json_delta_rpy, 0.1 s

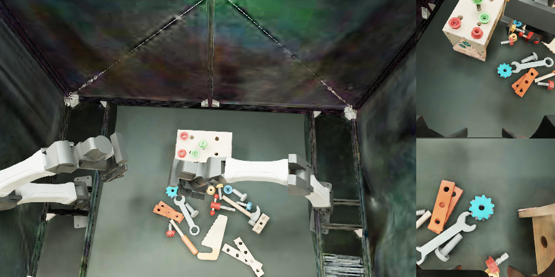R 44 15 93, 5 43 -90, 100 -10 1, 65. L 65 274 224, 19 -55 -81, -94 -34 0, 48. Camera -274 -38 1347, 38 1 -93, 2 -100 0

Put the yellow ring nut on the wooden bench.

{"right": {"position": {"x": 0.7, "y": -11.2, "z": -2.2}, "rotation": {"roll": -1.7, "pitch": -0.1, "yaw": 0.4}, "grip": 0.89}, "left": {"grip": 0.66}}
